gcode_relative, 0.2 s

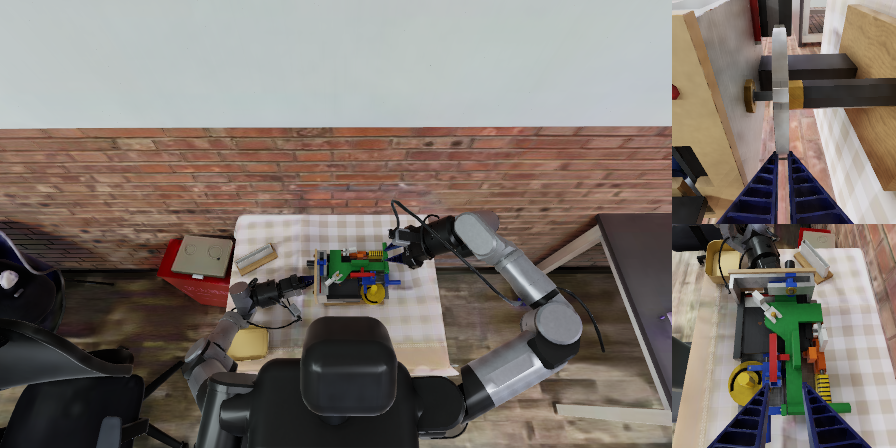R 393 -158 354, 1 70 -71, 100 0 2, 29. L 397 45 125, 25 -97 0, 0 0 -100, 10. Camera 25 -4 1296, 45 0 -89, -1 -100 0

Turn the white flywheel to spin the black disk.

T1 G91 G1 X0.0 Y0.0 Z0.0 A0.0 B0.0 C0.0 S30.2
T2 G91 G1 X-13.1 Y2.5 Z-0.5 A0.0 B0.0 C0.0 S2.6
